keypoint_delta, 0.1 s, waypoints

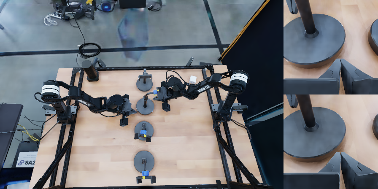R 83 897 386, -82 57 -1, 0 1 100, 0. L -46 898 297, 82 58 0, 0 0 -100, 0. Camera 923, 0 91 42, 100 0 0

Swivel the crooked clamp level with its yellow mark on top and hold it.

R518476501501501500501501500 L483476498498501503497502503
